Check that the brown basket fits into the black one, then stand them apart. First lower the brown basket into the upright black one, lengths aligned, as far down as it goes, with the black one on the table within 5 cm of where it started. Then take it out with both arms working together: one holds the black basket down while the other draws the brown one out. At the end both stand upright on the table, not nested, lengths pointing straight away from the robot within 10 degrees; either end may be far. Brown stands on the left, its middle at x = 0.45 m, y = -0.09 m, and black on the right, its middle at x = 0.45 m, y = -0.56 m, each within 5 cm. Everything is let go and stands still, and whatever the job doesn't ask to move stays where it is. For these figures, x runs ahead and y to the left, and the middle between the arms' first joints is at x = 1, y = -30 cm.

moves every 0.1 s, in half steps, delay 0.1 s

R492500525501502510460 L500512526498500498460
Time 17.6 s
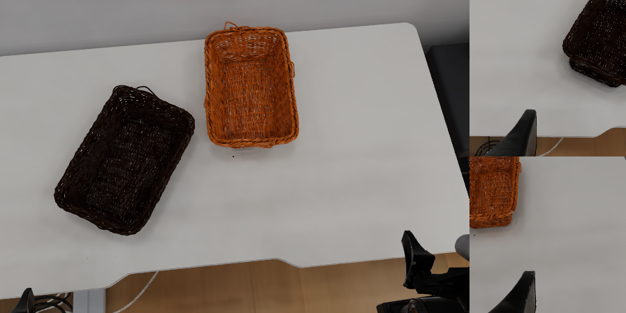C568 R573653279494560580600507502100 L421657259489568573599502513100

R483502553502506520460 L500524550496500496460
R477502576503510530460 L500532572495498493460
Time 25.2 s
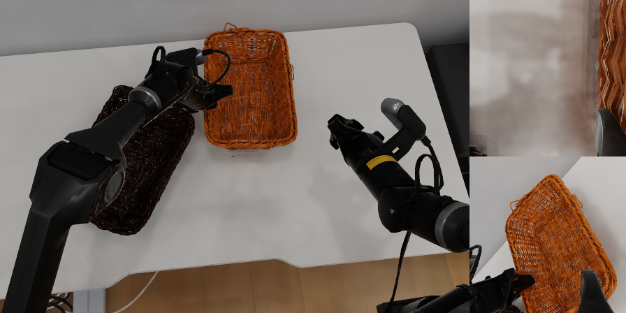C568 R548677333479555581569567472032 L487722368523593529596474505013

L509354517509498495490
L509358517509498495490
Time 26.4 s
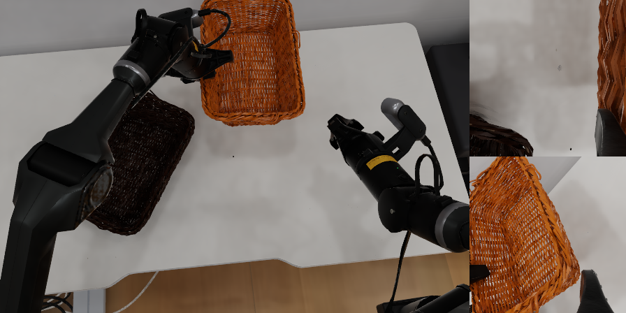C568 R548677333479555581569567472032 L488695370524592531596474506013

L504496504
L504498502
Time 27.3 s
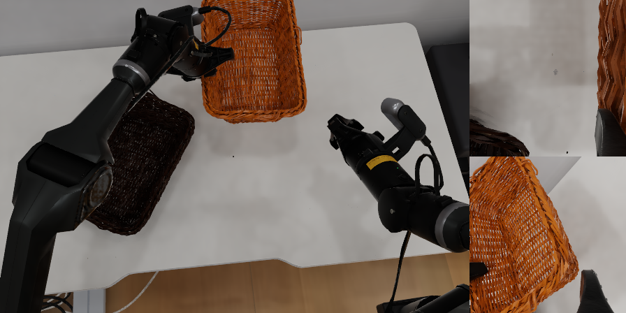C568 R548678333479555581569567472032 L488694370524592532596473505013

R454540524501502506500 L433498468500512500490
R448540523501504508500 L421498467500514500490
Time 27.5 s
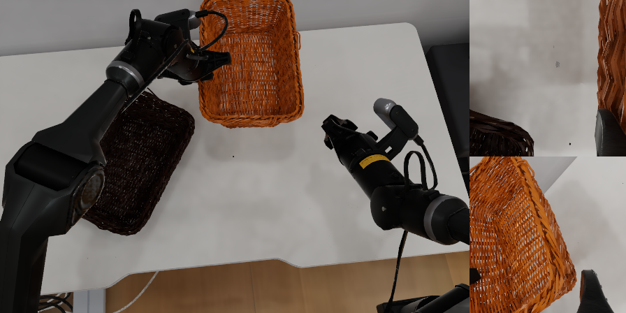C568 R545681335479556580570566472032 L486694367526592531596472503013

R442538521503502508500 L415500466500514500490
R440538519503502508500 L419500465500516500490
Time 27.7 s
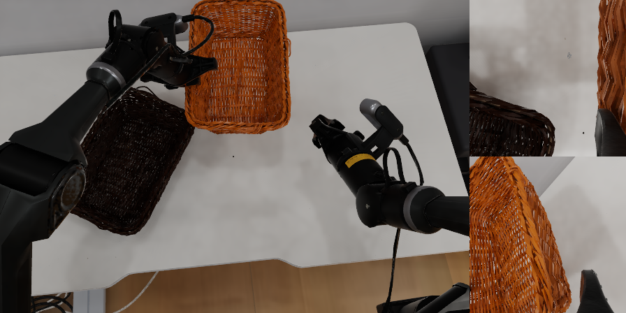C568 R541685337479555581569567472032 L480693364528591530596471499013

R440538517501502510500 L419500465500516500490
R439536513501502510500 L425500461500516500490
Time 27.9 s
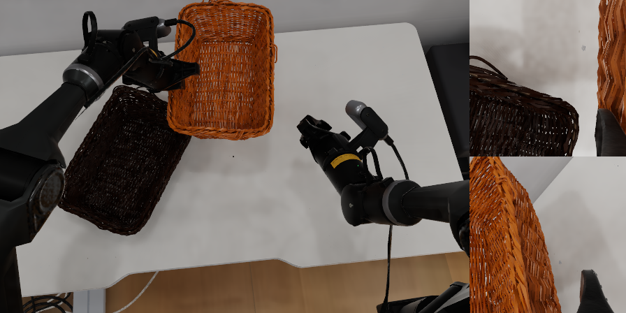C568 R536688338478555581568568473032 L473693362529591529596471495013

R437536508501502510500 L425502459500516500490
R435534506501500510500 L423502459500516502490
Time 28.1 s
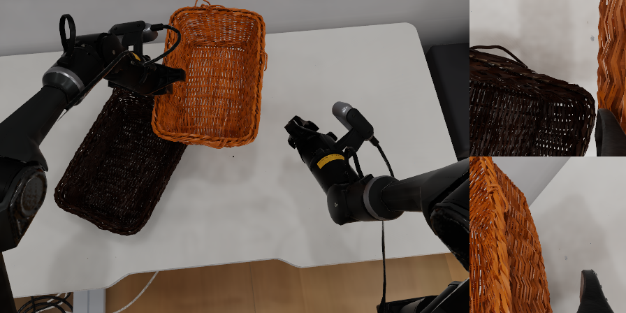C568 R531692340477554581567569473032 L467692359531591528595471491013

R435532504501500510500 L421502459498516502490
R436532502501500510500 L422504457498516500490
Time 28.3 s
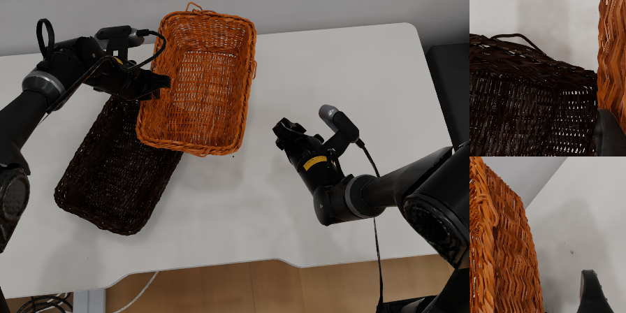C568 R526695340475553581566571474032 L461691356532591527595471487013

R458520500501502508500 L424504453496516500490
R478508498501502506500 L426506449496516500490
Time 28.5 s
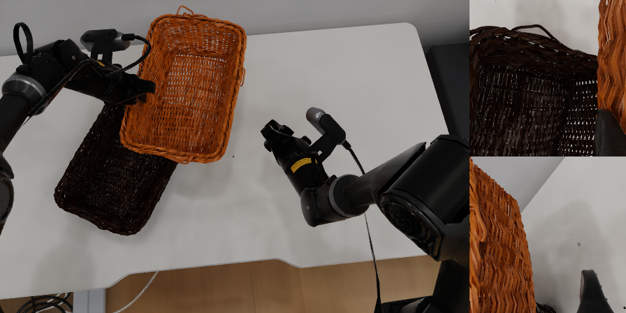C568 R521698341473553581565572474032 L455691353533590527594471482013

R494500497 L426508447494516499490
R496498498 L429508443492518497490
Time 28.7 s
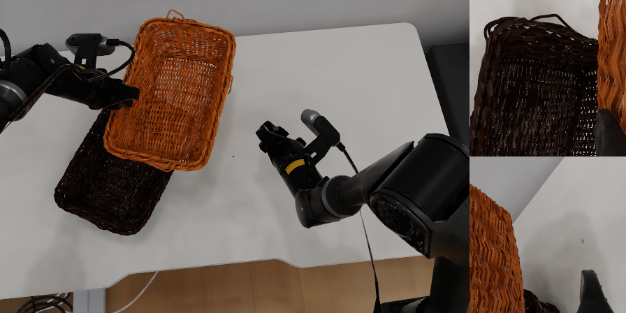C568 R519699341473552581564573475032 L449690351533590527594472479013

R496500498 L429508441490518497490
R496500496 L431508440490518497490
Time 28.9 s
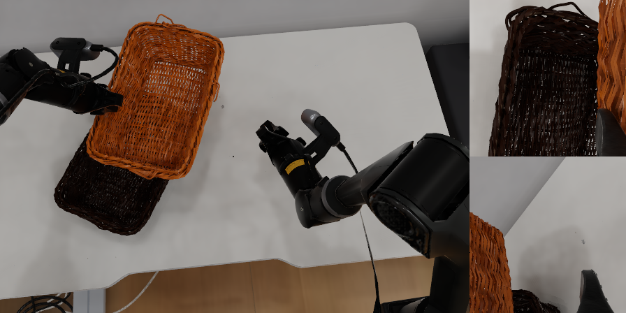C568 R519698341473552581564573475032 L442690348534590527593472475013

L458508452490514497490
L464508455490514495490
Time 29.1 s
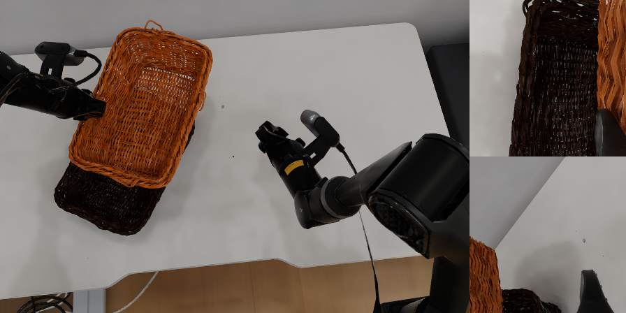C568 R519699341473552581563573475032 L436689345535590526592473471013

L466510455490514495490
L466510453488514495490
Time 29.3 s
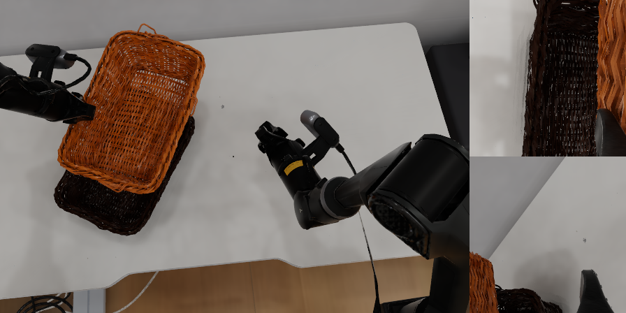C568 R519698340473552581563573474032 L433689344535590525591473469013

L478510460488510495490
L483508462488508495490
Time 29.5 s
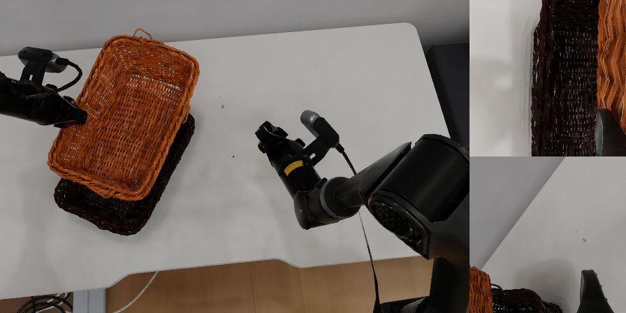C568 R519698340473552581563573474032 L429689342536590524590473466013

L485510463488508495490
L487510463489508493490
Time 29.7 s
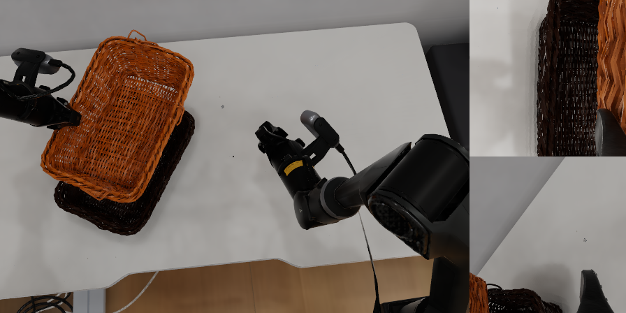C568 R519698340473552581563573474032 L427689341536590524590474466013

L489510463489508493490
L489510465489508493490
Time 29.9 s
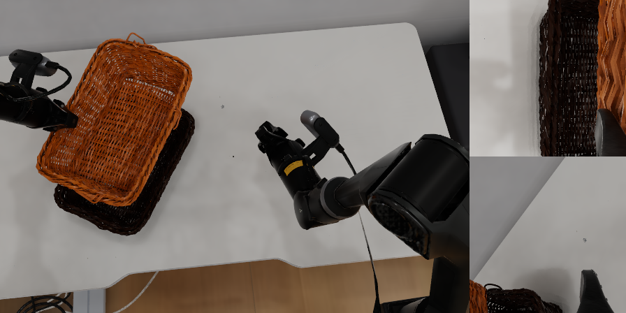C568 R519698340473552581563573474032 L426689340536590523590474464013

L493510465489508493490
L493510465489508493490
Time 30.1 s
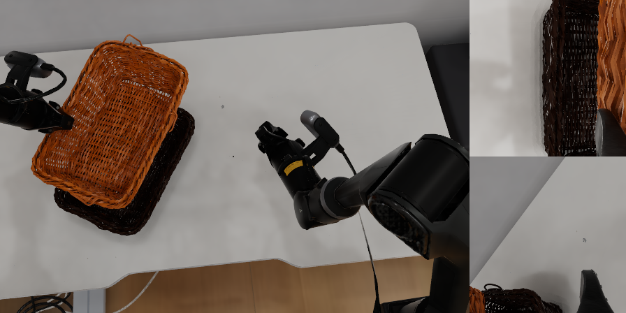C568 R519698340473552581563573474032 L424689339536590523589474463013

L495510467489506493490
L501510470489504493490
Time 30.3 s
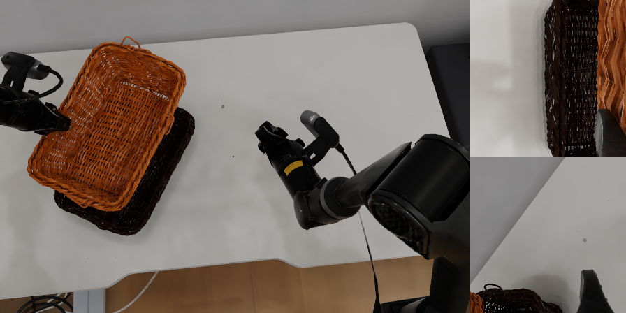C568 R519698340473552581563573474032 L423688338536590523589474462013

L506510472489504493490
L510510473489504493490
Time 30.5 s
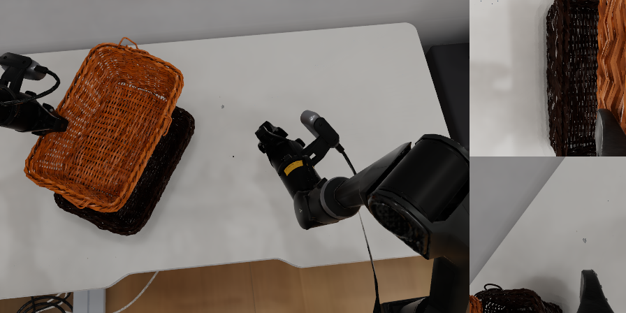C568 R519698340473552581563573474032 L422688338536590523589474462013

L510510473489504493490
L510510473489504493490
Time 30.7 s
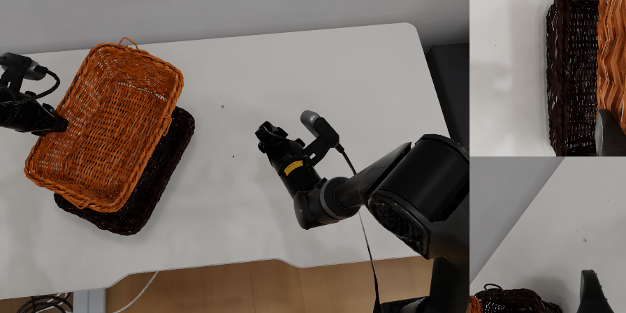C568 R519698340473552581563573474032 L422688338536590522589474462013

L508508479491504493490
L505506488494502495490
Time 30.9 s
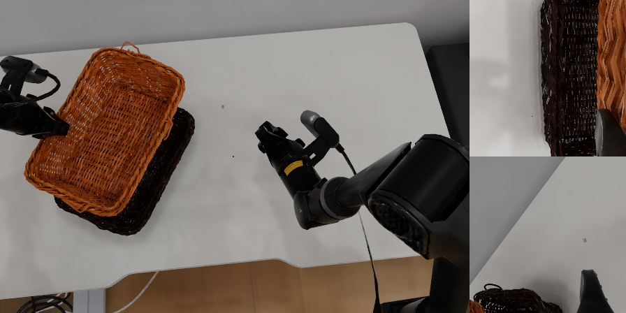C568 R519698340473552581563573474032 L423689336538590520588471462013

L503504494
L500504498
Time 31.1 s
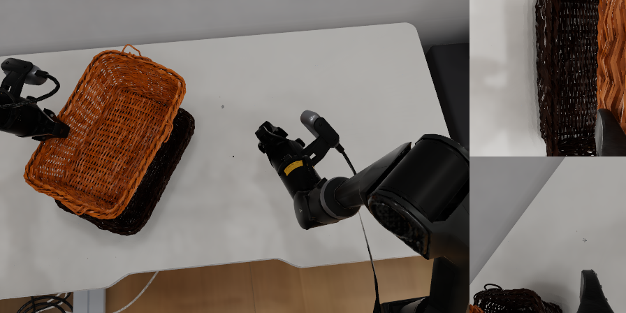C568 R519698340473552581563573474032 L423689335539590518587470462013

L500504498
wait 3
R478510500500498502500 L496526502
R456520498501498506500 L494548503
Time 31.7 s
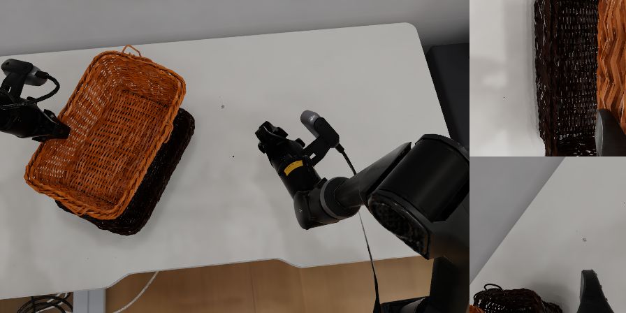C568 R519699340473552581563573474032 L423689335540590518587469462013

R436528498501498510500 L491568505
R430528498503498512500 L489576507
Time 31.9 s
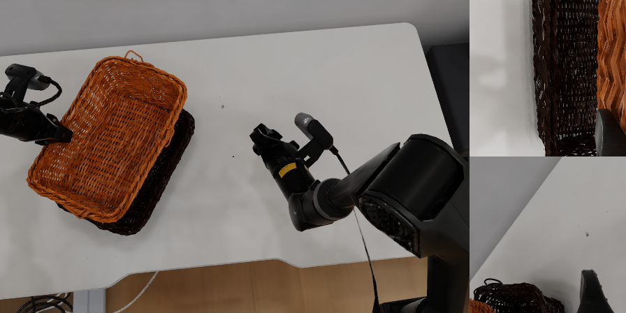C568 R515701340472551581562574475032 L423694334541590516586467462013

R428526496503498512500 L491576509
R428526494503498512500 L493576509
